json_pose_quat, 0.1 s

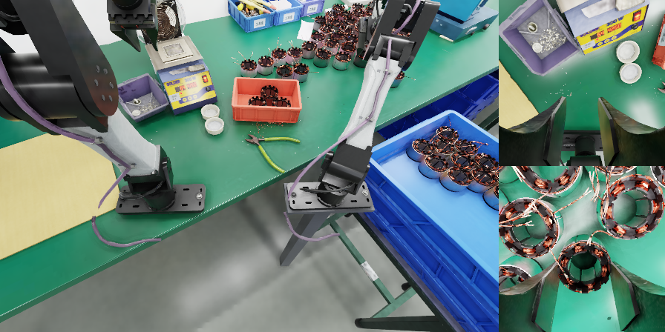R 550 -448 42, 55 -6 -83, -11 -99 0, 55. L 268 215 242, 47 1 -88, 1 -100 0, 34. Camera -253 17 544, 54 -4 -84, -4 -100 2
{"right": {"position": [0.550, -0.448, 0.042], "rotation": [0.016, 0.956, -0.053, 0.289], "gripper": 0.055}, "left": {"position": [0.268, 0.215, 0.242], "rotation": [0.002, -0.970, -0.007, -0.244], "gripper": 0.034}}

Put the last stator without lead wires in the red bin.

{"right": {"position": [0.548, -0.447, 0.037], "rotation": [0.014, 0.958, -0.051, 0.282], "gripper": 0.014}, "left": {"position": [0.269, 0.215, 0.242], "gripper": 0.035}}
